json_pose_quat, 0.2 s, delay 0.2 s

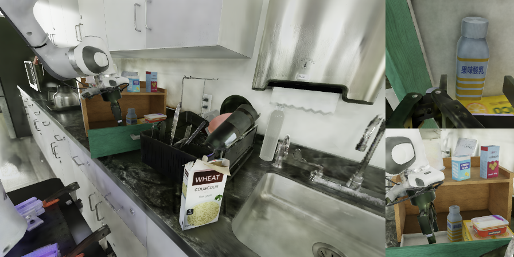R 422 185 114, 19 -9 -98, 41 91 -1, 68. Camera 91 -488 352, 75 58 -32, 63 -77 9
{"arm": {"position": [0.422, 0.185, 0.114], "rotation": [0.104, 0.211, 0.972, -0.025], "gripper": 0.068}}

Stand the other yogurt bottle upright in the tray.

{"arm": {"position": [0.423, 0.187, 0.057], "rotation": [0.105, 0.212, 0.971, -0.022]}}
